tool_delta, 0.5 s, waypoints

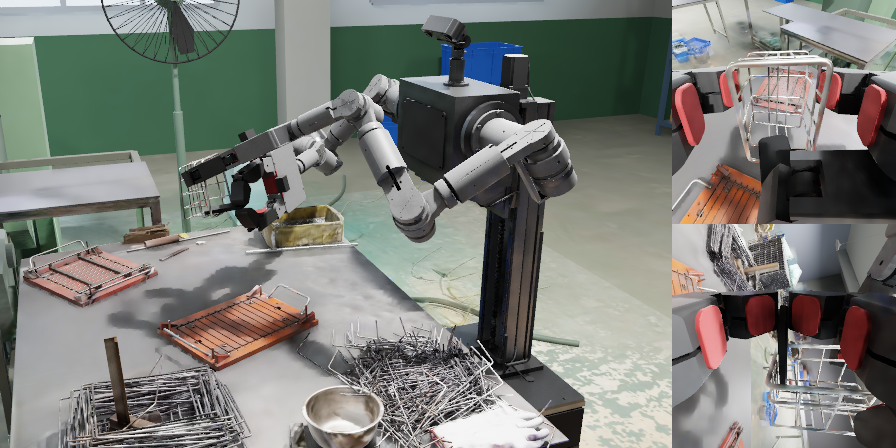R -240 573 1678, -42 8 -91, -24 -97 2, 2. L -337 503 1750, -82 45 35, 42 6 91, 64. Camera 859, 0 34 94, 100 0 0

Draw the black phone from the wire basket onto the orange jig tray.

R561495496500500499498 L503498499500501500489
